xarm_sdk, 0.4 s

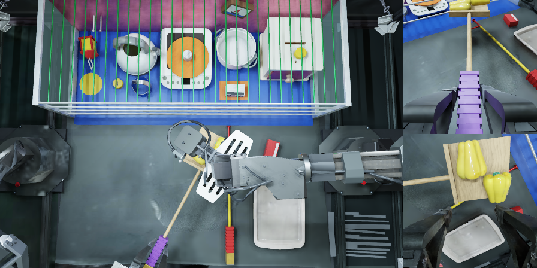R -12 -61 183, 5 8 -100, 83 -56 -1, 56. L -213 85 129, 75 -40 -53, -48 -88 0, 22. Camera -1 -7 853, 9 -2 -100, 0 -100 2
right.set_servo_cartesian([-12.4, -61.1, 182.8, -179.4, -5.5, 55.9])
right.set_gripper_position(786)
left.set_servo_cartesian([-213.5, 84.9, 128.8, -179.8, -58.3, -28.6])
left.set_gripper_position(307)

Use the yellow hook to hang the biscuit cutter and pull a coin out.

right.set_servo_cartesian([-41.3, -106.2, 171.9, -180.3, -11.1, 49.7])
right.set_gripper_position(788)
left.set_servo_cartesian([-213.6, 84.8, 128.7, -179.8, -58.3, -28.6])
left.set_gripper_position(0)
